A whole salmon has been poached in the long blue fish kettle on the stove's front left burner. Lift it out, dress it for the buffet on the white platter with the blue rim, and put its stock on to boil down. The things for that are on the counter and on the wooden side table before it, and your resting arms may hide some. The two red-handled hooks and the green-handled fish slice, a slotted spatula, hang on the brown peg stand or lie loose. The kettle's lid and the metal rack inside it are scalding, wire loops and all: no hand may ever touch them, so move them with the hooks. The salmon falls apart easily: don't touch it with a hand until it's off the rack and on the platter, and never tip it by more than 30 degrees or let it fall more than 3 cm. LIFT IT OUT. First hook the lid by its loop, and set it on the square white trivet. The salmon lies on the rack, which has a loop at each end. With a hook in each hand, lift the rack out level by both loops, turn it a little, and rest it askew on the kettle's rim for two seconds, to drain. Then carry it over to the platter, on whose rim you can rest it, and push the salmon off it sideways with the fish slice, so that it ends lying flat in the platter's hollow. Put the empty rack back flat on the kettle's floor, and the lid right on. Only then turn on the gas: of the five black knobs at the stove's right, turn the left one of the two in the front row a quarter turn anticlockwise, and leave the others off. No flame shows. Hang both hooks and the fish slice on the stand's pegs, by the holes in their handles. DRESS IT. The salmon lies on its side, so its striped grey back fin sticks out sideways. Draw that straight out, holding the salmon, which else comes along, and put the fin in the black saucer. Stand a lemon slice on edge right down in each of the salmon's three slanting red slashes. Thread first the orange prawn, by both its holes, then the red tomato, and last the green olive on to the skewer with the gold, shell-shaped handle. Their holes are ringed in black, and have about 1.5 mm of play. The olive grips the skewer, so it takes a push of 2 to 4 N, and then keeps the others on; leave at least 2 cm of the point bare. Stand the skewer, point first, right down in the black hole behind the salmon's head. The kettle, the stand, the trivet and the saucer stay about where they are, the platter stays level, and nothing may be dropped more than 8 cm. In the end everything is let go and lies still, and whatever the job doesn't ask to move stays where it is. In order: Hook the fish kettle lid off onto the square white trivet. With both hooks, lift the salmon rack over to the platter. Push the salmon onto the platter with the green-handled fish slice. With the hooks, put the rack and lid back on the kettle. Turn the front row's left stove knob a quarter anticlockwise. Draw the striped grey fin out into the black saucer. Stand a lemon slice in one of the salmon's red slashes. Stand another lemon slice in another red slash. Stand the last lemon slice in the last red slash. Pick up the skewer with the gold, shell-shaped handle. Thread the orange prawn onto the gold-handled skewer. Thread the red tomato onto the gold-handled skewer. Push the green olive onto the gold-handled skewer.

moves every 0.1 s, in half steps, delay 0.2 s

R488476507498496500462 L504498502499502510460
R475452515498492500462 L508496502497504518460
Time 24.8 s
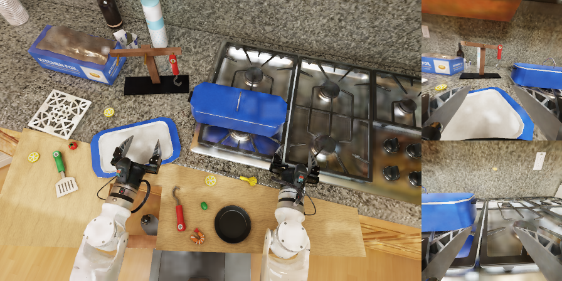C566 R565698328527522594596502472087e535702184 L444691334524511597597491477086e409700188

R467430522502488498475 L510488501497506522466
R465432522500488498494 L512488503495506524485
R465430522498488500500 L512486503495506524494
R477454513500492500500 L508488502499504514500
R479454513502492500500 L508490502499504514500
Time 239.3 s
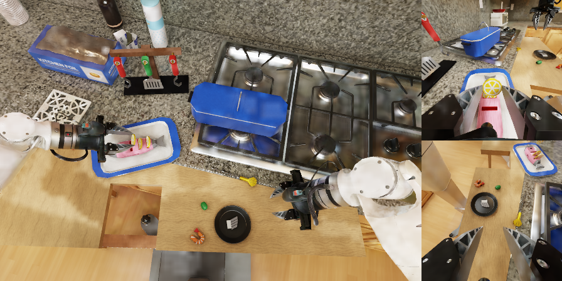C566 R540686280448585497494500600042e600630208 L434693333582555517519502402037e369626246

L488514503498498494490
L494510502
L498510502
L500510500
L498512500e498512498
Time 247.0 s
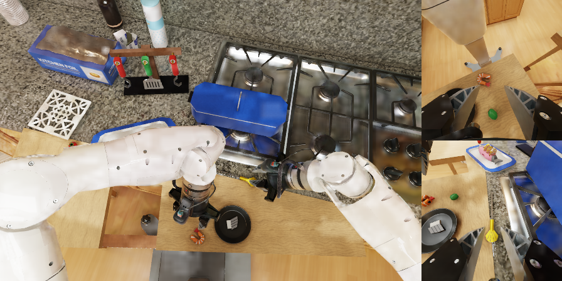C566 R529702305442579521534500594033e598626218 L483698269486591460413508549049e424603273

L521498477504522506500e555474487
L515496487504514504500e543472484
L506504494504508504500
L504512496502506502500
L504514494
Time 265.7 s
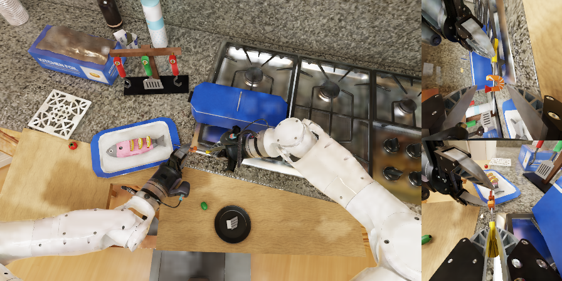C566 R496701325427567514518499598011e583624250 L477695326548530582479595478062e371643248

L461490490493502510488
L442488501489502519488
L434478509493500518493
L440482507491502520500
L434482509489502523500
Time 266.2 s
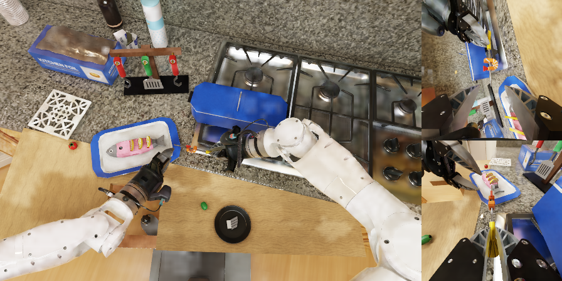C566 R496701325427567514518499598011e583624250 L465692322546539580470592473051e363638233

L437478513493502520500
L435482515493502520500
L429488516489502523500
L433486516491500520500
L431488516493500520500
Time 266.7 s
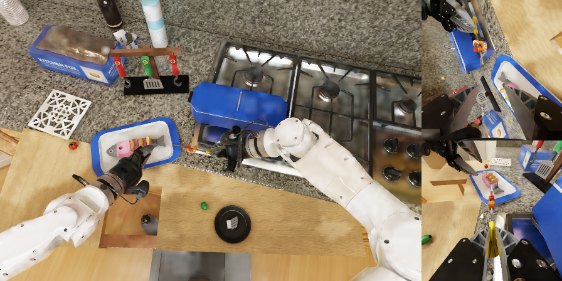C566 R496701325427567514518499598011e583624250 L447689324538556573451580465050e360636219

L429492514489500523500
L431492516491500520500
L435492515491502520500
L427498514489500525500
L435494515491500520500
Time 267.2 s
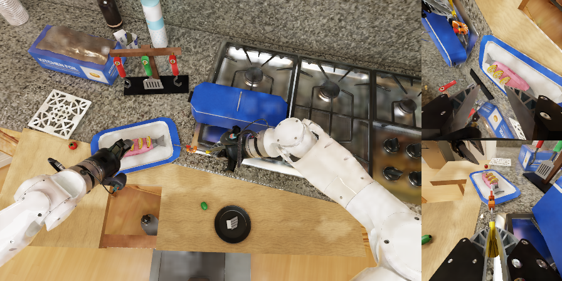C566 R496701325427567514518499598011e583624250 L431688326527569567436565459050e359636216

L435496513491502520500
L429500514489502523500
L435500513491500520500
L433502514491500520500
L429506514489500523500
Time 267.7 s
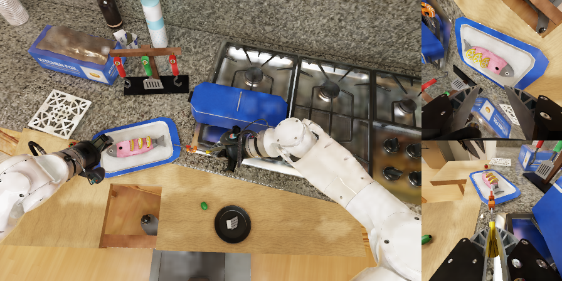C566 R496701325427567514518499598011e583624250 L413688329513580559424546455050e360635219

L433504514489500521500
L435506511489502523500
L429510512489502525500
L435512511491500520500
L438516509491500518500e505508520
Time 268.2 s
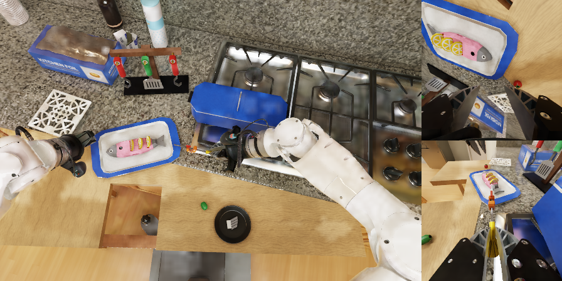C566 R496701325427567514518499598011e583624250 L396690331497586551415525453050e360633224

L444518507489500519500e505510522
L452514506491500514500
L462510506493500512500
L470510504494500508500
L482514503496500506500
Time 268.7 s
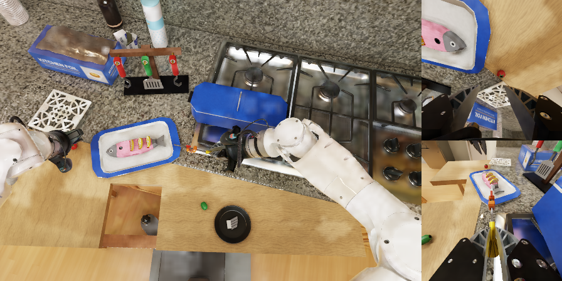C566 R496701325427567514518499598011e583624250 L383693333484588544412508453050e361633228

L486518501
L492518500498500502500
L490516501498500504500
L490516501
L492518500496500502500
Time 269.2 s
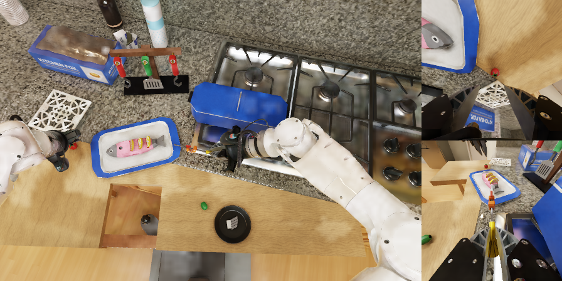C566 R496701325427567514518499598011e583624250 L378696334480588543412503453050e362633230

L490516499
L494510498
L498506498
L498504500
L498504500
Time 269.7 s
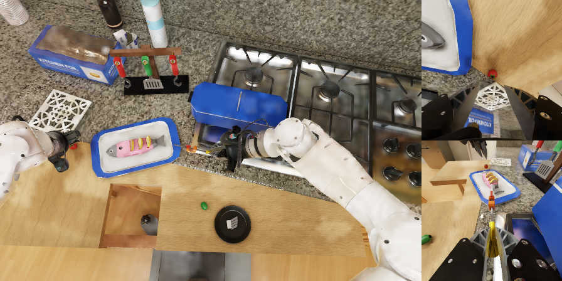C566 R496701325427567514518499598011e583624250 L377698334478588541412501453050e362634230

hold
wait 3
L500514502
L498530506
L496540506
L496536506
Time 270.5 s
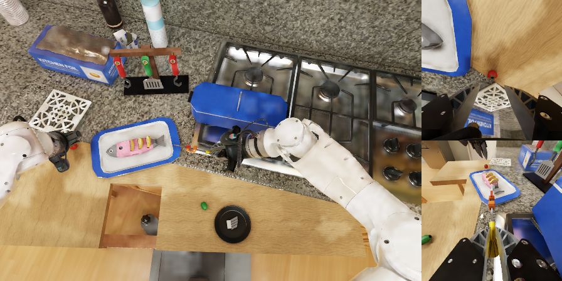C566 R496701325427567514518499598011e583624250 L377700335478588541412500453050e362634231

L496530506
L496520504
L496516502
L498514504
L498516504
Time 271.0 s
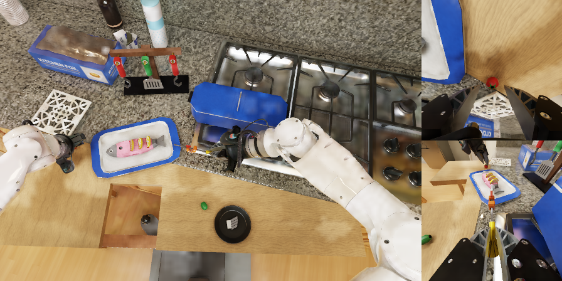C566 R496701325427567514518499598011e583624250 L376708336478589541412500453050e363635232

L498512504
L498512502
L498512504
L498510502
L498504500500500502467
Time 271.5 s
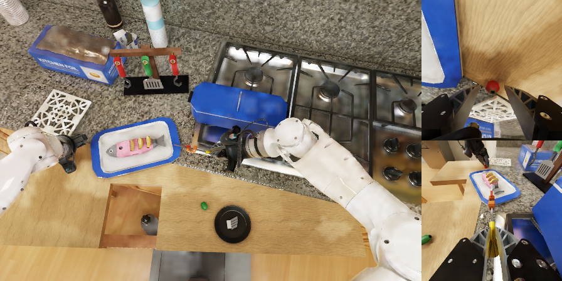C566 R496701325427567514518499598011e583624250 L376711337478589541412500453050e363635233

L498500500502500502467
L502500500500500500480
L500500498500500500491
L500500500500500500491
L500500500500500500491
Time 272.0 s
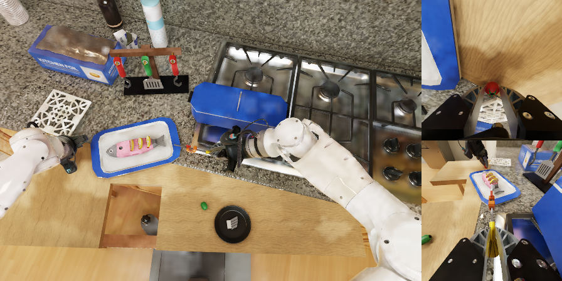C566 R496701325427567514518499598011e583624250 L375712337478588542412500453027e363635233

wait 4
L500482500
L500466500
L522442503501500488490
L544430500499500478490
L558426503498500470490
L568432504498502466490
L566444505498502468490
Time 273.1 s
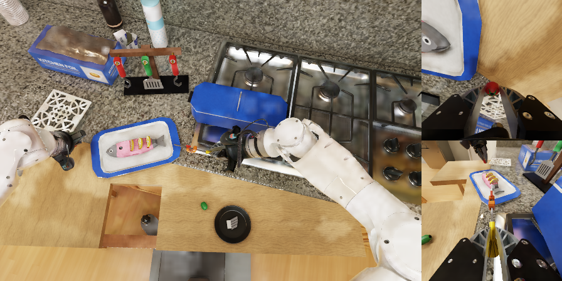C566 R496701325427567514518499598011e583624250 L382702336488591539412509453027e363634233

L562454503498500468490
L542470502499500478490
L544476502499500478490
L564478499496500468490
L542482502499500478490
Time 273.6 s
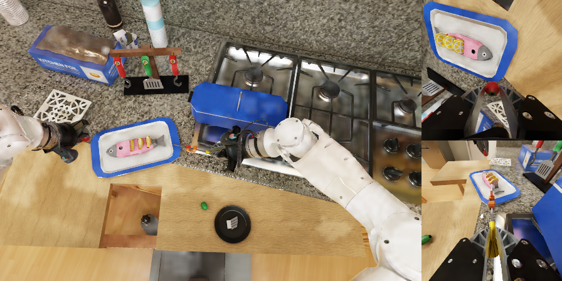C566 R496701325427567514518499598011e583624250 L398691335513592536417530453027e363632234

L542488502499500478490
L564490499496502468490
L542494500497502480490
L542498500497500480490
L564498497496500468490
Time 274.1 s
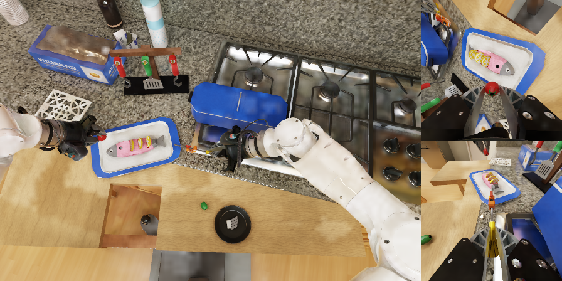C566 R496701325427567514518499598011e583624250 L412688335535587534426548452027e363632234

L542502498497500478490
L540506498497500480490
L562502499496500468490
L542506496497502478490
L540510496497502480490
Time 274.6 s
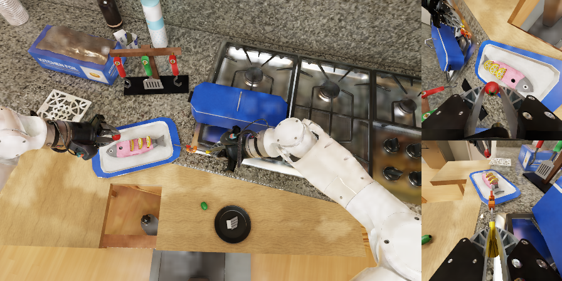C566 R496701325427567514518499598011e583624250 L425687335554578531439562451027e363634235

L562508497496500470490
L546512496495500480490e502520508
L544512494495502478490e504522508
L564506499496502468490
L544512496497500478490
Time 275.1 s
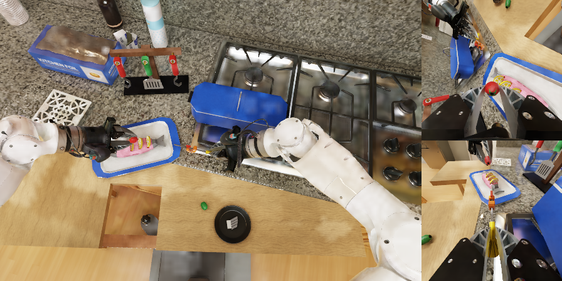C566 R496701325427567514518499598011e583624250 L437689334570566529453572449027e364637236

L542514496497500480490
L552510497497502474490
L548516494495502478490
L534512496497500486490
L532508496497500488490
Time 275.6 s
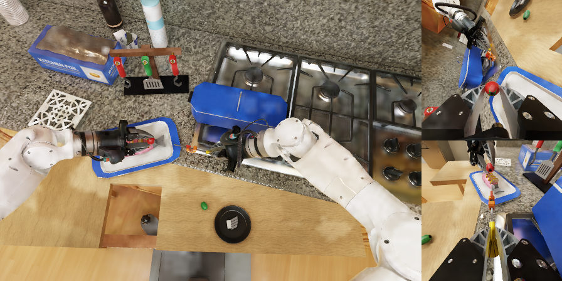C566 R496701325427567514518499598011e583624250 L450691333583549526470580448027e365641239

L532508496497502490490
L526506497498500492490
L520504499
L516504497500500496490
L516502495
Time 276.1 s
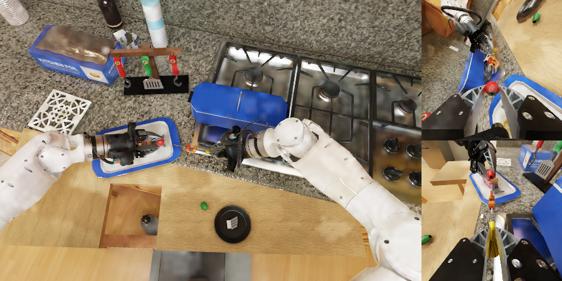C566 R496701325427567514518499598011e583624250 L457693332587542525477581446027e367643241

L514504495
L516502497
L516502497
L510502497
L506500498
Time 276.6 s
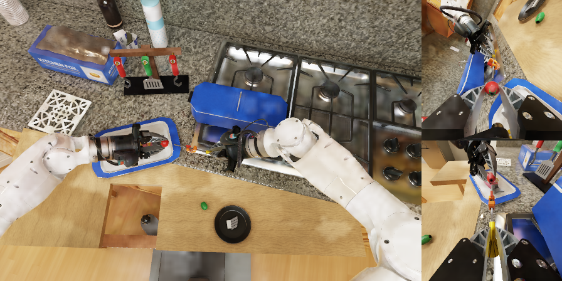C566 R496701325427567514518499598011e583624250 L461694332588540526478581446027e367644242

L502500500
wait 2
L504502502500498502490
L504502502502496504490
L508500498
L508498498
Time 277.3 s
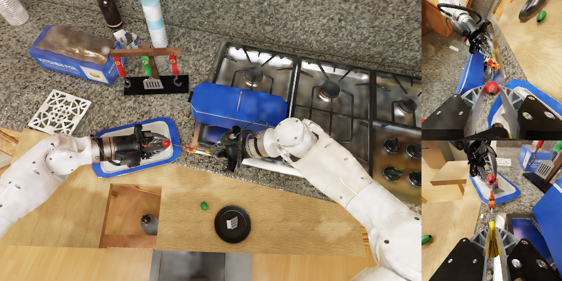C566 R496701325427567514518499598011e583624250 L462694332587541526478581446027e367644242

L508500500
L508500500
L510500499
L508500498
L508500498
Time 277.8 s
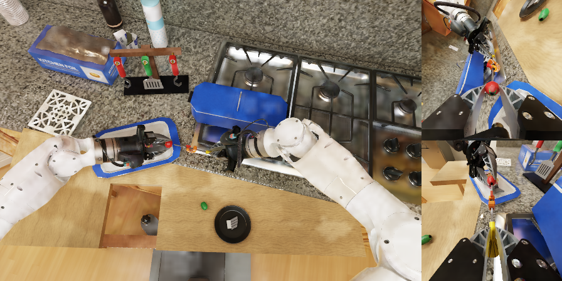C566 R496701325427567514518499598011e583624250 L464695332587541527478582446027e367644242

L508502500
L508502500
L510502497
L512502497
L516502495
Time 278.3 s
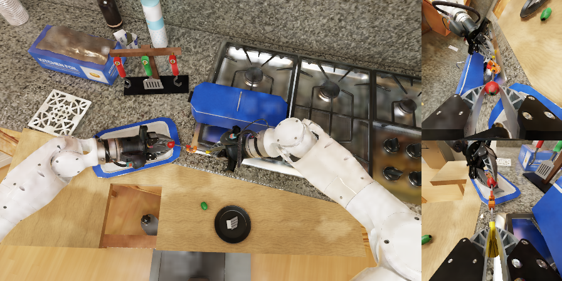C566 R496701325427567514518499598011e583624250 L465695331587541527478582447027e367644242

L514502497
L514502497
L514502497
L512502497
L514502497
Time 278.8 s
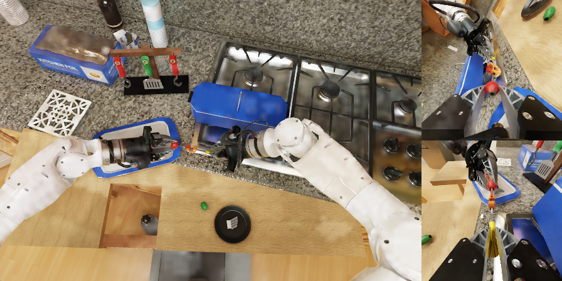C566 R496701325427567514518499598011e583624250 L468695331587541527478582446027e368644243

L514502497
L514502495
L514502497
L516502497
L512502497
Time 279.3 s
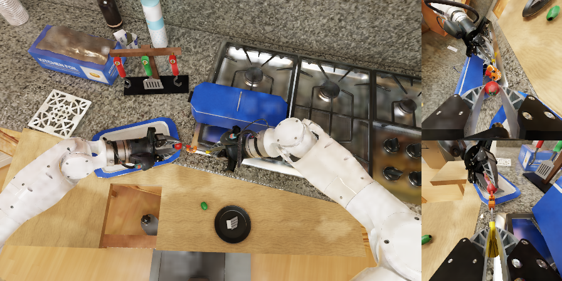C566 R496701325427567514518499598011e583624250 L471696331587541527478582447027e368645244

L512502497
L514502497
L514502495
L514502495
L514502497
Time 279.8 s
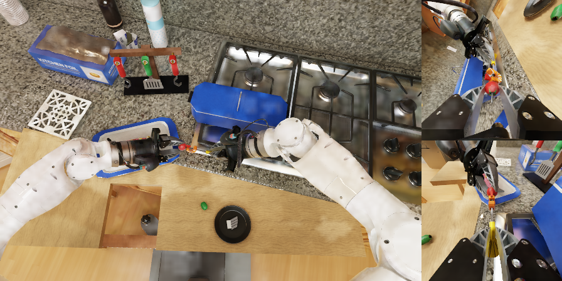C566 R496701325427567514518499598011e583624250 L474697330587541527478582447027e369645245

L514502497
L510502497
L510502497
L506500498
L504500498
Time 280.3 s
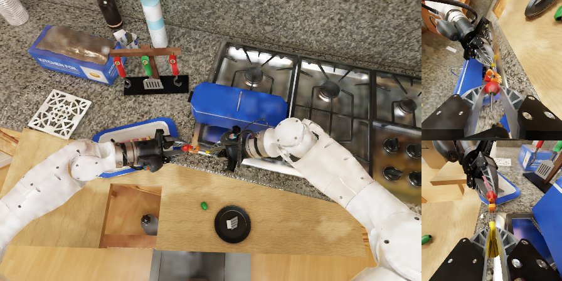C566 R496701325427567514518499598011e583624250 L477697330587541527478582447027e370646246

hold
hold
L502500500500500500522
L502500500500500500522
L500500500500500500515
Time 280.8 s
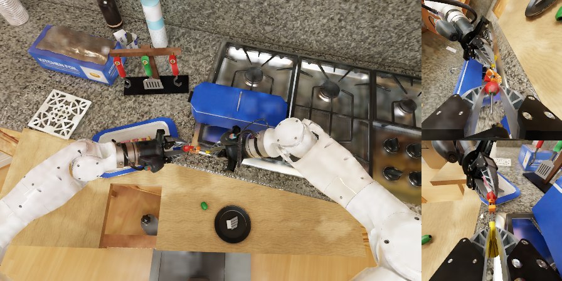C566 R496701325427567514518499598011e583624250 L478697329587541527478582447030e370646246

hold
hold
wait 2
L484494497
L468486494
L449476489498502502500
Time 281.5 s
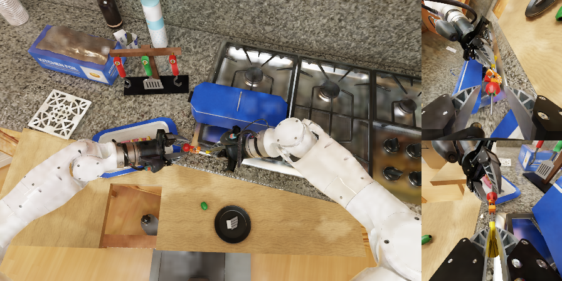C566 R496701325427567514518499598011e583624250 L477697329587541527478582446047e369645246

L443466483496504504500
L462474492
L497476480493510510493
L516476461483520519493
L524468463483522521495
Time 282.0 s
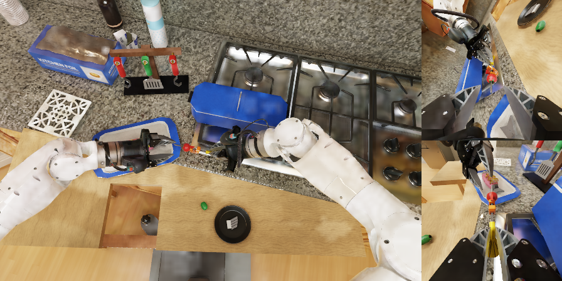C566 R496701325427567514518499598011e583624250 L467693325586546523473578444046e366642241

L524474467483520523500
L526480465481520523500
L526480465483520521500
L522486467483520521500
L524492465481520523500
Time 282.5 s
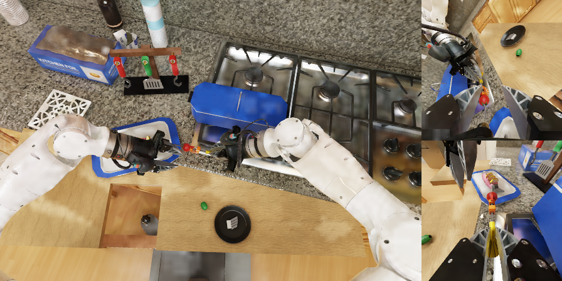C566 R496701325427567514518499598011e583624250 L473688314577564497448560439040e372638251

L524498465481520523500
L524500465481520523500
L522506465479518523500
L524508465479520523500
L522516465481520523500
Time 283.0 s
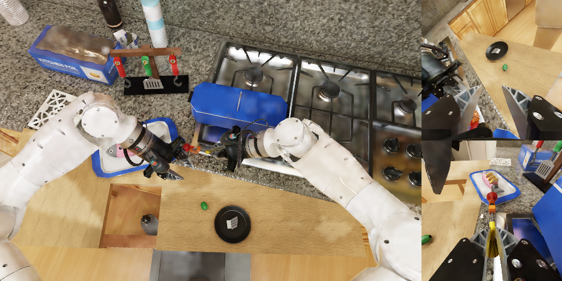C566 R496701325427567514518499598011e583624250 L479688304561575473428538442040e383634263

L524522467481518523500
L520526469483516521500e574462534
L515524477487514517500e569448524
L505522488491510514500
L502516494493506510500
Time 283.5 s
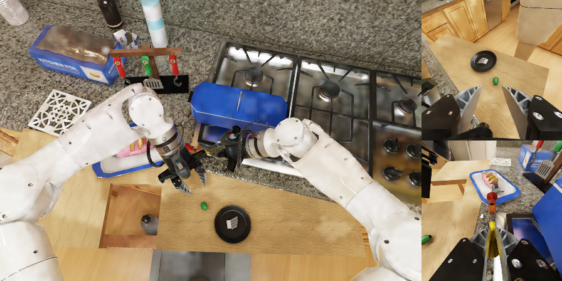C566 R496701325427567514518499598011e583624250 L487693293538577450413512452040e402629275

L500516496496504506500
L498516500
L502514498498502504500
L502514496e524482503
L502514496498502502500e524480503
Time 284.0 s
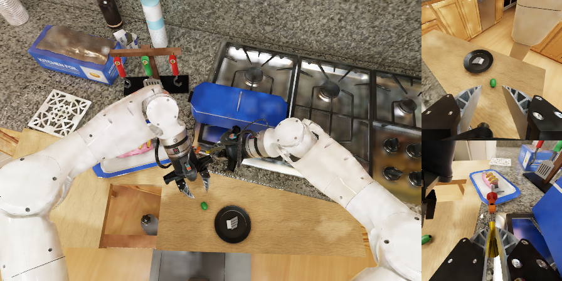C566 R496701325427567514518499598011e583624250 L488698290529577443410503457040e412623278

L498514502
L502510500498502502500
L500504500
Le508490500
Le506488500
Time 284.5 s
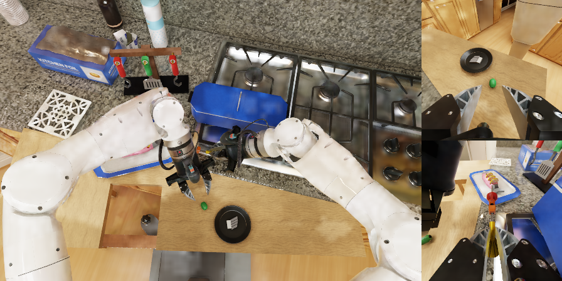C566 R496701325427567514518499598011e583624250 L489701289527577442409500459040e416621278

L500498504
hold
hold
hold
hold
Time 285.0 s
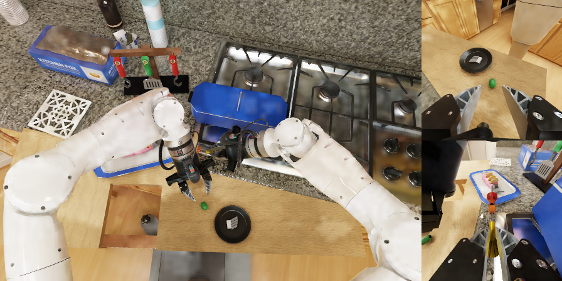C566 R496701325427567514518499598011e583624250 L489701289526576441409500459040e417620278

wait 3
L502514492502502500500
L505526486
L505534480502504502500
L505534480e516492501
L505528480500504502500e518490501
L499518488
L500516494
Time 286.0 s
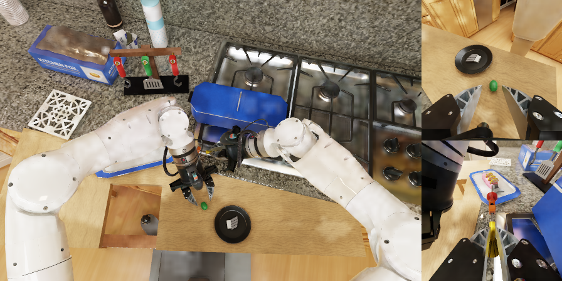C566 R496701325427567514518499598011e583624250 L490707286525577442408501461040e418620279

L502516494
L502518492
L500516492e514490499
L500516492e516488499
L498514496
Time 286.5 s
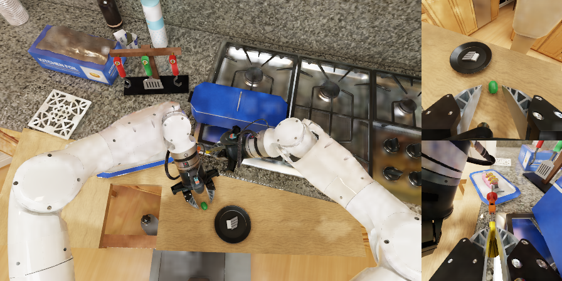C566 R496701325427567514518499598011e583624250 L491710285524578442408500461040e420620279

L500508496
L500504496500502500469
L500504496500502500469
L500504498500502500482
L500502498500500500492
